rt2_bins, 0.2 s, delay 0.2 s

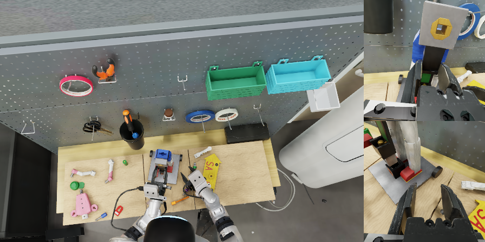R 296 -19 103, 68 60 -42, 65 -76 -2, 37. L 290 78 186, 100 -5 -3, -5 -100 -2, 26. Camera 75 -10 1257, 36 2 -93, 8 -100 1

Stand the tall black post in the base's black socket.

0 128 128 128 128 128 128 142 128 128 128 128 128 128 255
